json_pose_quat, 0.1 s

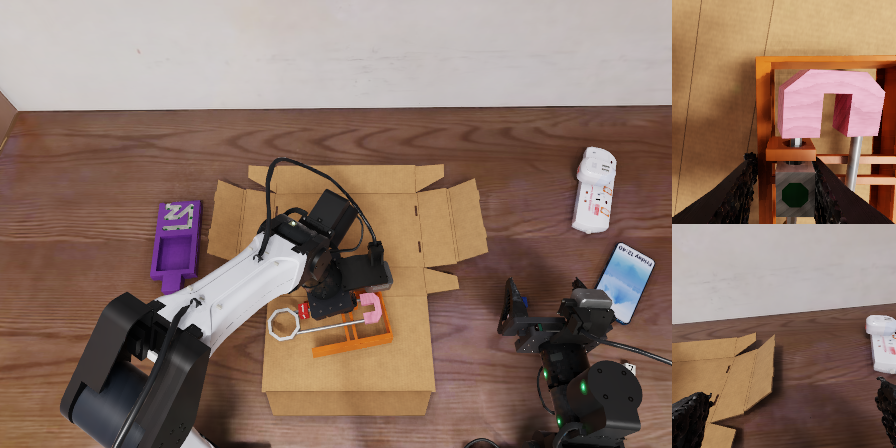R 243 -261 175, 99 -2 -10, -2 -100 -5, 93. L 263 34 76, 3 -32 -95, -98 -19 3, 30. Camera -13 41 818, 50 1 -87, 0 -100 -1
{"right": {"position": [0.243, -0.261, 0.175], "rotation": [0.011, -0.741, 0.024, -0.671], "gripper": 0.093}, "left": {"position": [0.263, 0.034, 0.076], "rotation": [0.115, 0.763, -0.625, 0.115], "gripper": 0.030}}

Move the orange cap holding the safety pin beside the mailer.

{"right": {"rotation": [0.011, -0.740, 0.024, -0.672]}, "left": {"position": [0.267, 0.031, 0.071], "rotation": [0.110, 0.766, -0.620, 0.128], "gripper": 0.000}}
